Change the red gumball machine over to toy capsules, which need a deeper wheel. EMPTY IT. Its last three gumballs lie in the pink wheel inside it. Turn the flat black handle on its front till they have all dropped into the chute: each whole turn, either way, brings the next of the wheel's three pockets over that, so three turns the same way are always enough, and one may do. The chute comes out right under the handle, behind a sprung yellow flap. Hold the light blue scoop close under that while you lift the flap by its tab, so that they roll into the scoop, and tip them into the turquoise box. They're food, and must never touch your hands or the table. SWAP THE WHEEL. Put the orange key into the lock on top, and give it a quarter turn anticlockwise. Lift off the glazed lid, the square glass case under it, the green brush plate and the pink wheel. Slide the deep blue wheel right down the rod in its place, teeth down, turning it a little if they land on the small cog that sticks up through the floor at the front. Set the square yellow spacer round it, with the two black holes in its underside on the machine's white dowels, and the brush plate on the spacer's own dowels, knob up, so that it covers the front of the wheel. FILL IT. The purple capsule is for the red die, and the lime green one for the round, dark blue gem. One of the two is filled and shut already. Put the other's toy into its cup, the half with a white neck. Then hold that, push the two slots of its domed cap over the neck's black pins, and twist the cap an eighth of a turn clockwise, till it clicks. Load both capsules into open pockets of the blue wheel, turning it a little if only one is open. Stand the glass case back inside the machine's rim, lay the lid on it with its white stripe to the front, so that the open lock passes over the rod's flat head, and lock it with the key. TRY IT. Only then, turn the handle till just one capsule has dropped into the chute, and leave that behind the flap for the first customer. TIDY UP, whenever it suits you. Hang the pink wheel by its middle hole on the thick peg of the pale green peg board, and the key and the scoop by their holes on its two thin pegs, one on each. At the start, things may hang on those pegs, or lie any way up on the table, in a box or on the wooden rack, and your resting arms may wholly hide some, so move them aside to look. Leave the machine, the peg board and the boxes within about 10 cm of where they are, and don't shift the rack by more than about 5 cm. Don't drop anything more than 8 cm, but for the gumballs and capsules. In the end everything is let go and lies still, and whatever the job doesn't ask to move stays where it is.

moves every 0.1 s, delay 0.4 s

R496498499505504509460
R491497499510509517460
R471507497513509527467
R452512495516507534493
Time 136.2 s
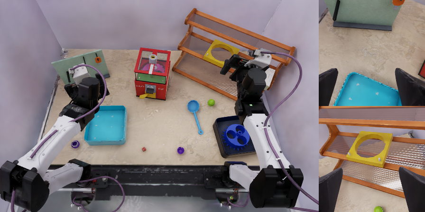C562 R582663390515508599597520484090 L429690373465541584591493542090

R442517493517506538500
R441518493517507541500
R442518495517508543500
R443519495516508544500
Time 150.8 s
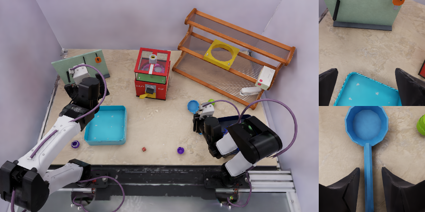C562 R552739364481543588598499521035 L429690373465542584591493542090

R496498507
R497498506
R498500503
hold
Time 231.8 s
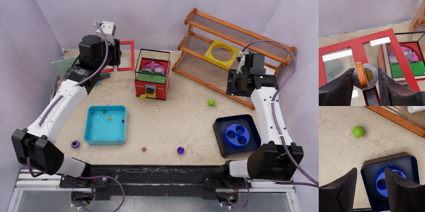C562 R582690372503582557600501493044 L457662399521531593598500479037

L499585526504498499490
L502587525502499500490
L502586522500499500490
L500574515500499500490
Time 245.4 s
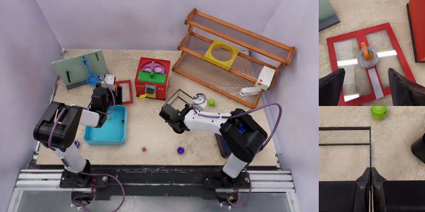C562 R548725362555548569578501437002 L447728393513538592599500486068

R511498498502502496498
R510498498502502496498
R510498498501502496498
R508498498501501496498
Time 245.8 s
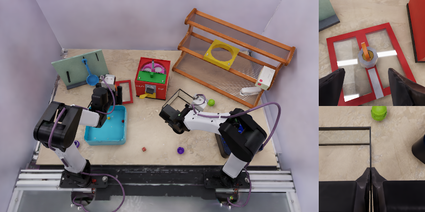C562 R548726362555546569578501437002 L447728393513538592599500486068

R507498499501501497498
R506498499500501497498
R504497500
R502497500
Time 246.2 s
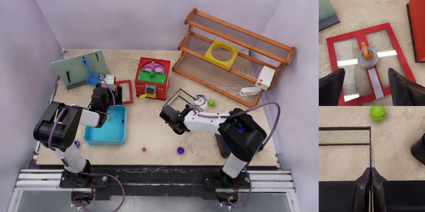C562 R549726362556545569577502436002 L447728393513538592599500486068

R500497501
R499497501
R499497502
R499497502
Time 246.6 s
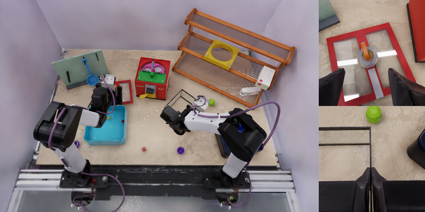C562 R550726362558544569576500436002 L447728393513538592599500486068

R499497502
R498497502
R499497502
R498497502
R498498502
R498498502
R498498502
R498498502
R498499501
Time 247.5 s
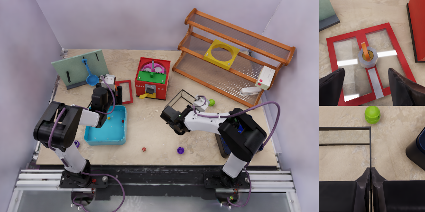C562 R551726361558544568576499435002 L447728393513538592599500486068

R498499501
hold
hold
hold
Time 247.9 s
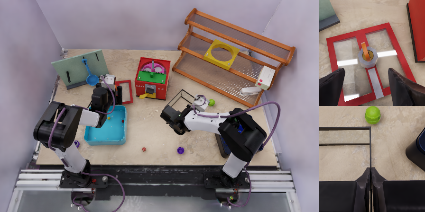C562 R551725362558544569577499436002 L447728393513538592599500486068

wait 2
R500500500501500500536 L500500500500500500477
R500500500501500500536 L500500500500500500477
R499501500500500501529 L500500500500500500484
R499504498
R499505497
R500505497
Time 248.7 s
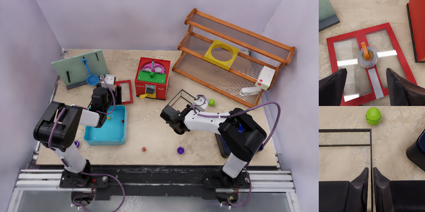C562 R550724362559542569576500435035 L447728393513538592599500486046

R500505497
R503498486496501499500 L514505487492517501500
R506492475495503497500 L528510473483533502500
R496484472496502498500 L535481476485546501500
R485477475497500500500 L536444488491551499500
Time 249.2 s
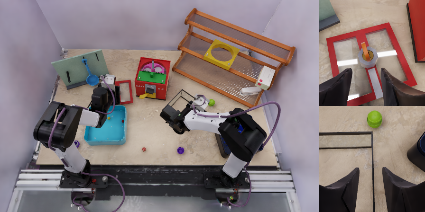C562 R550724363559541570576501435037 L447728393513538592599500486046

R484480482498499501500 L543419505498547498500
R489487486 L551412513502542498500
R499496488496501498500 L565434508501534499500
R504501491495501497500 L573455503498528500500
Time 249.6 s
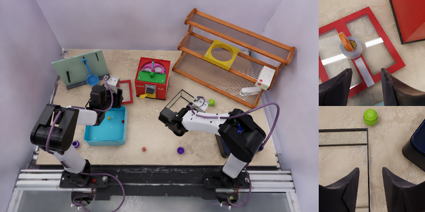C562 R547720358559541570576501435037 L454726390538548579590498457046

R506504492495501497500 L575482496495521501500
R505505493495500497500 L567494495494516501500
R505505493495500497500 L545498494496510501500
R504505493495500497500 L530495497498506500500
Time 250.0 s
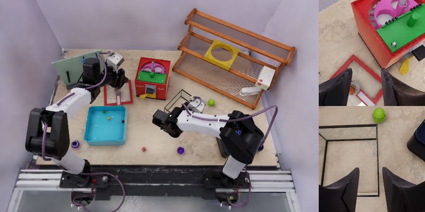C562 R543716357556542571577505436037 L466699399561539569574503433046

R504504493496500497500 L515493499
R504504495497500497500 L507492500
R503503497498500498500 L504491500
R501502499 L503491501
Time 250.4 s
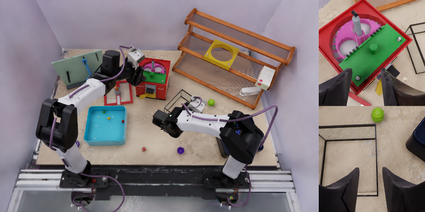C562 R543716356557542570577504436037 L487697398572542555561501421046

L503491501
L503491500
L503493500
L502497499
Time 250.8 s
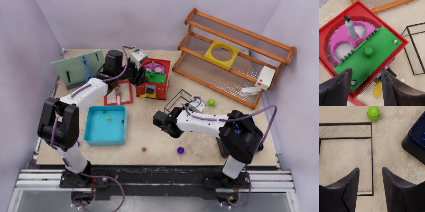C562 R544717355558543569576501435037 L488697398572542555560501420046

L502500498
hold
hold
hold
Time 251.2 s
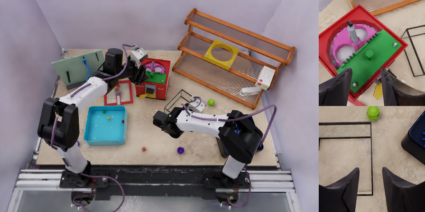C562 R545717355558543569576500435037 L489695399572542555560501420046

hold
hold
L506505505500500500492
L511510509500500500492
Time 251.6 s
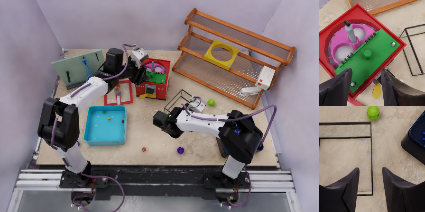C562 R545717355558543569576500435037 L489696398572542554560500420046

L515514511500500500494
L513514511
L510509511
L508502511504499499500
L508498512505499498500
L508498510504499498500
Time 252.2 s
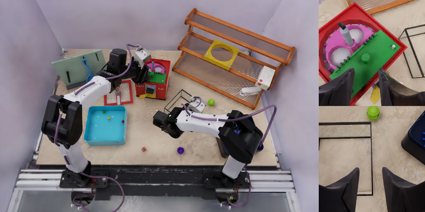C562 R545717355558543569576500435037 L493701400572545552559498420039

L507500510504499499500
L507501510503499499500
L506500509504499499500
L504498508503499499500
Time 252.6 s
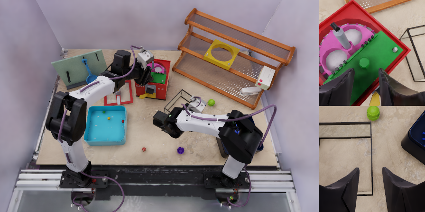C562 R545717355558543569576500435037 L494703401572545553560498420039

L502497506503499499500
L501496505503500499500
L501496505503500499500
L501496505503500499500
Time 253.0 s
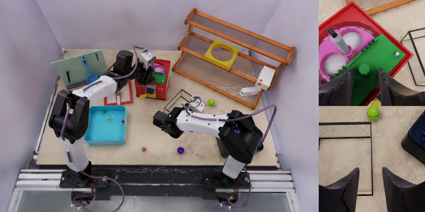C562 R545717355558543569576500435037 L496704403572545553560498420039

L501497504503500499500
L500498503
L500499502
hold
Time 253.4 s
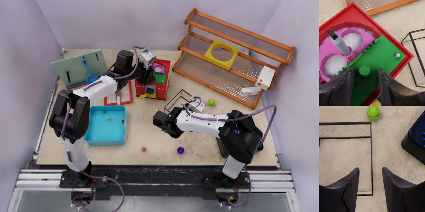C562 R545717355558543569576500435037 L496704403572544554560499420039

hold
L499502499
L499502499
L499502499
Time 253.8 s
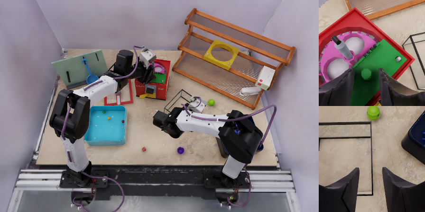C562 R544717355558543569576500435037 L497703404572542555560500420039

L499502499
L499502499
L499502499
L499501499
L499502499
L499502499
L499501499
L499502499
hold
L500502499
L500502499
hold
L499501499499500500462
L499501499499500500462
L500502499499500500476
L500501499500500500487
L500501499500500500487
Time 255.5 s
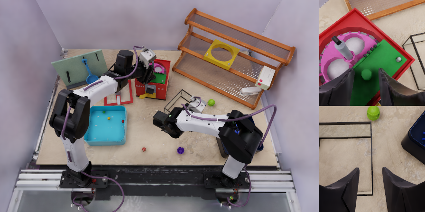C562 R544717355558543569576500435037 L497703404572542555560500420032

L499501499500500500487
L498499496497500502490
L496498493494500503490
L498482496497500502490
L499466500500500500490
L501466495502499499490
L501468489504498499490
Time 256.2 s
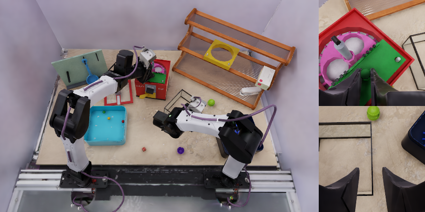C562 R544717355558543569576500435037 L497703404573542554560500420015

L505477461504503500490
L508484433503507501490
L513497408501519503490
L516504402502528504490
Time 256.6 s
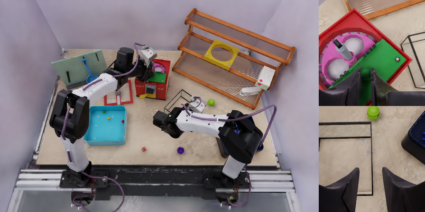C562 R544717355558543569576500435037 L497701404572544554560499420015

L510518409505543502490
L503528412507555500490
L493543441506553495490
L483553467504547491490
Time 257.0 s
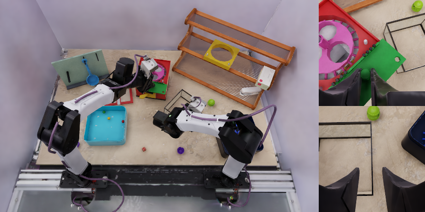C562 R544717355558543569576500435037 L499701380576547545550501414015

L483554490501531490490
L489554495499519492490
L500535490500513493490
L506521490502509493490
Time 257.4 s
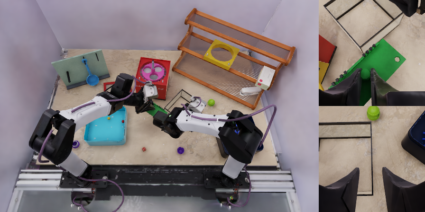C562 R544717355558543569576500435037 L499712362587548513512504401015

L506512494502507493490
L505511494500505494490
L504507494499504495490
L505503493498504496490
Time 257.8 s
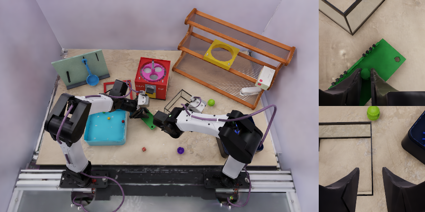C562 R544717355558543569576500435037 L493732361588547496496500400015

L505499493499504496490
L504499493498503496490
L503499494498503496490
L502499494498503497490
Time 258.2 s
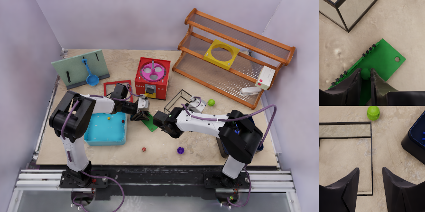C562 R544717355558543569576500435037 L493736361589546495495501400015

L502499493497503497490
L502499493497503497490
L502498494497503497490
L502498495498502498490
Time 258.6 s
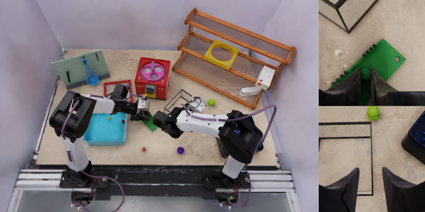C562 R544717355558543569576500435037 L494736361589545496494502400015

L501498496
L501498498
hold
hold
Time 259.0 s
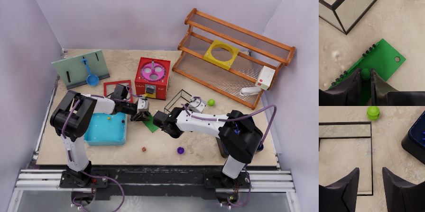C562 R544717355558543569576500435037 L494736360590543493492500400015

hold
hold
hold
hold
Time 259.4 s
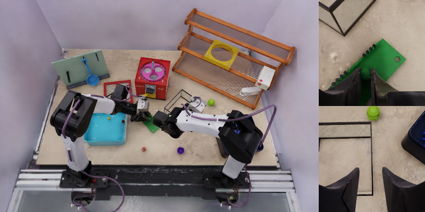C562 R544717355558543569576500435037 L494736359590542492491500400015

R500500500500500500510 L500499501501500500535
R501500500500500500510 L500499501501500500535
R501500500500500500507 L500499501501500500531
hold
hold
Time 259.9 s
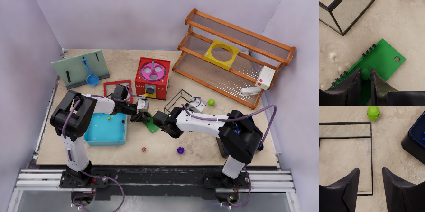C562 R544717355558543569576500435038 L494736359590542492491499400016

hold
hold
R510491488499503499500 L491496492497502501500
R522483477498506497500 L482494483494504502500
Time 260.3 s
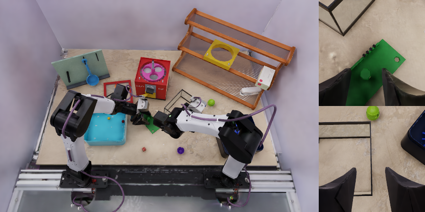C562 R545717355558543569576500435046 L494736359590542492491499400049

R541477473499512498500 L472477499493496503500
R555474473500516501500 L465459522495486503500
R572481478501523503500 L469440540498474504500
R583490482500528503500 L475429546499466505500
R586503481499531502500 L481429547497461507500
R583511478498532502500 L483432554496457508500
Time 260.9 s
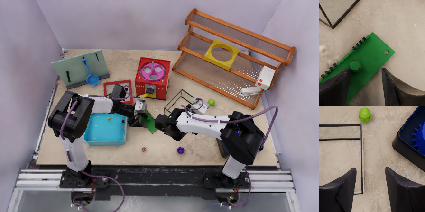C562 R551713350563541566573499432046 L488734357589545491493493400049

R569514476498528502500 L489438566497456507500
R555513477500525503500 L494444572497457506500
R535511482500517503500 L506458576498464504500
R522509487499512503500 L518472577498471502500
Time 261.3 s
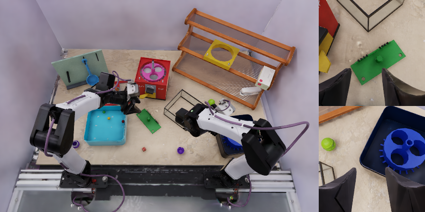C562 R575711346578541548552500415046 L483713368588546514518497402049

R510506493499506503500 L522497569497479502500
R504503496499504503500 L521512559496485502500
R500502497499502503500 L514514542497489502500
R500502497499502503500 L510507531499492501500
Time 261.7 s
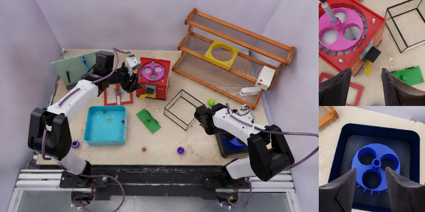C562 R594714339588540525528500404046 L485691392576547546551502414049

R500502497499502503500 L505500519501493500500
R500501497499502503500 L503496514501494500500
R500501497499502503500 L501496511501495500500
R499501497 L501496511502495500500
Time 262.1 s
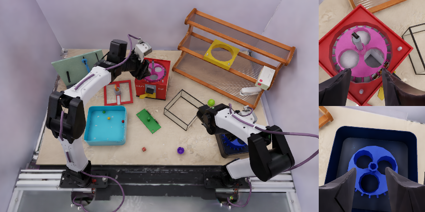C562 R595715339588541524526500403046 L491696405571551549558499418049

R499501498 L501497510502495500500
R499501499 L501499510501495500500
L501498509501496500500
L501498508502497500500
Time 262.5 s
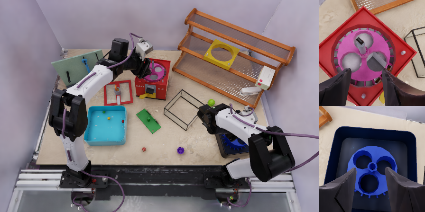C562 R595715338588542523525500403046 L491696406570551550558499419049

L501497505
L501496503
L501497502
L501497501
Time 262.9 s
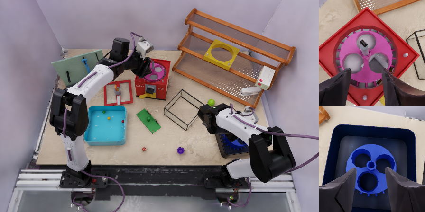C562 R595716338587543522524499403046 L491696408568551552561499421049

hold
hold
hold
hold
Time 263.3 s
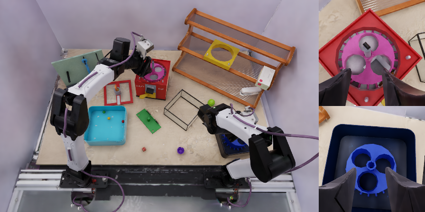C562 R595716338587543522524499403046 L491696409568551554562500422049

L506507503
L510512507
L513517509
L512518509
L509515508
L506509508
